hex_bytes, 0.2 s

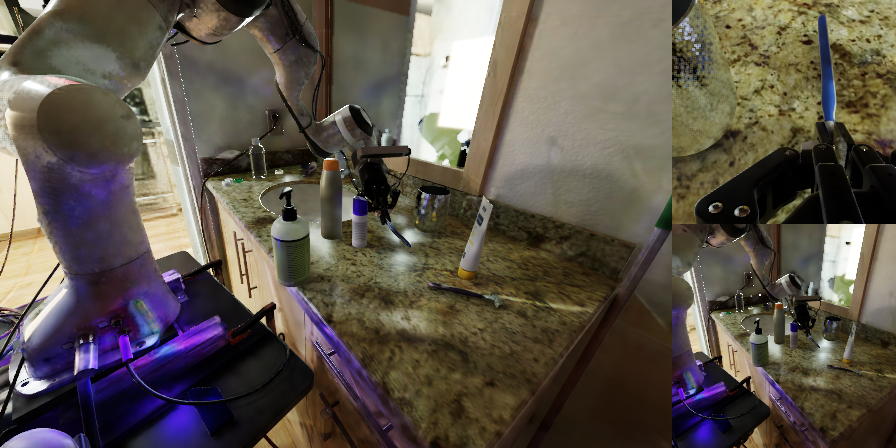R 137 301 643, 21 63 -75, -97 1 -26, 10. Camera 327, 1 44 90, 100 -2 0

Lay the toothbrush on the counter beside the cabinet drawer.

7F9805803800800800FF9
